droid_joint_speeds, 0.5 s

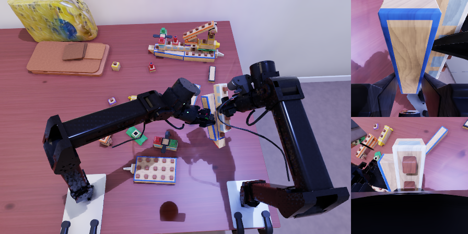R joints 9 76 82 -75 -28 -12, 253 -183 239, 24 51 -82, 49 -80 -35, 31. L joints -56 103 87 -26 24 -40, 220 -145 201, 5 -77 -63, -46 -58 67, 31. Camera -110 -43 851, 47 2 -88, 4 -100 0

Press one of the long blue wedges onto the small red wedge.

[-0.02, 0.01, -0.01, 0.03, 0.06, -0.02, 1.00, 0.00, -0.02, 0.00, -0.05, 0.01, 0.00, 1.00]
